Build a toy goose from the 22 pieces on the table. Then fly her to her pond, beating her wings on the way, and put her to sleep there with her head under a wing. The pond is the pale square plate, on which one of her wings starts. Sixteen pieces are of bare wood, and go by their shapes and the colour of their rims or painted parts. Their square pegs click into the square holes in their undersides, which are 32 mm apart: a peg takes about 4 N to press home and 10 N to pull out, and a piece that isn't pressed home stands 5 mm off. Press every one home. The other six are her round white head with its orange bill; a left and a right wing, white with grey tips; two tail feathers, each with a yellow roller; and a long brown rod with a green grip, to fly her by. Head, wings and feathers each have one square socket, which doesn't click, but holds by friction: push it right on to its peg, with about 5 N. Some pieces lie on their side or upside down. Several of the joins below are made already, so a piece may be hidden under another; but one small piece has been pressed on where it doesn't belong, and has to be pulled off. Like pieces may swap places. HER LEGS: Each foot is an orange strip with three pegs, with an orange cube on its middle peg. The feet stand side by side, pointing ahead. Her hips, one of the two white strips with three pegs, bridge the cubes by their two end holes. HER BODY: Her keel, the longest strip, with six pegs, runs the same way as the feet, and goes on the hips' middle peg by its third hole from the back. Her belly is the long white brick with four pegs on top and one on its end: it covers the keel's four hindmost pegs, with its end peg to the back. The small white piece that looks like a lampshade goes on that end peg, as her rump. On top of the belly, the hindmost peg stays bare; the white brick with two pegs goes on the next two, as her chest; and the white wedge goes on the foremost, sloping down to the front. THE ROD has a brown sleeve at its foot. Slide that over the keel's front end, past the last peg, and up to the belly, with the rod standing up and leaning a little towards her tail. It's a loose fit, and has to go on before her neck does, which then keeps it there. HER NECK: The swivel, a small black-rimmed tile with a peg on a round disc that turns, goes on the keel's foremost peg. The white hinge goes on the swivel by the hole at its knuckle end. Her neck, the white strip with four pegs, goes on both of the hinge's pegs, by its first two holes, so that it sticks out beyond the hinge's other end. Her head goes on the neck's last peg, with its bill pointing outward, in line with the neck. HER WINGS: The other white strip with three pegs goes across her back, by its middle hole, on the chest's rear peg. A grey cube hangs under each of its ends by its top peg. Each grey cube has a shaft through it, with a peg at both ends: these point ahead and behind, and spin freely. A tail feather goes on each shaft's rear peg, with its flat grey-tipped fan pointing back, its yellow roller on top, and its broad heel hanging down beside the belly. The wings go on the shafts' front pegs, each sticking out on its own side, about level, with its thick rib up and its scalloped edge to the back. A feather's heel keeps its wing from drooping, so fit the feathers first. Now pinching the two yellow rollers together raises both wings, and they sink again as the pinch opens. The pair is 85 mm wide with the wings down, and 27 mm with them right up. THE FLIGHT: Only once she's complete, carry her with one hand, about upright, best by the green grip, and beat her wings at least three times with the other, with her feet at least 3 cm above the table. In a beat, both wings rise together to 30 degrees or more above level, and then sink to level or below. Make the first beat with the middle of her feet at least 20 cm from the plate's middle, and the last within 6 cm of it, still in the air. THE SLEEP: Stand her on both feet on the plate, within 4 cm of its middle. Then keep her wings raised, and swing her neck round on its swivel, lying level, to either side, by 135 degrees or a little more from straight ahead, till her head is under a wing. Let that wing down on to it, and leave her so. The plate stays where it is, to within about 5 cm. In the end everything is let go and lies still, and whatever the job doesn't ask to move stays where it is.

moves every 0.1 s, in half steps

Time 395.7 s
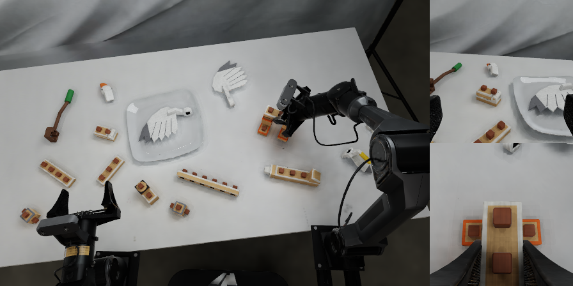C566 R535691350449581528547499588031 L414661290486517598599496515100

R500508500
R498514500
R496514500
R498514500
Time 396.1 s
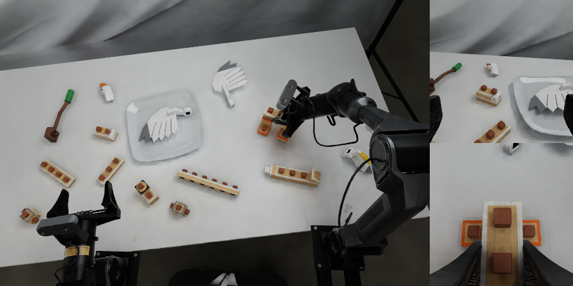C566 R535691350448581529547498588031 L414661290486517598599496515100

R498516498
R498518498
R498520498
R498518498
